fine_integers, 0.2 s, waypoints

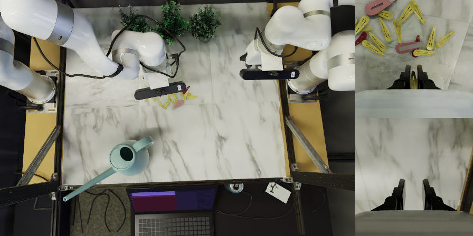R 31 -304 126, 0 0 -100, -1 -100 0, 25. L 11 52 56, 0 0 -100, -16 99 0, 10. Camera -310 -8 967, 17 -1 -98, -4 -100 0
3094,-30363,12613,31389,-96,32,2500,1051,5240,5610,2532,-31283,-15,952

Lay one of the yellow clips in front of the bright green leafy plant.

3041,-30301,12662,31407,-96,28,2419,9618,2730,3275,345,-31389,-32,0
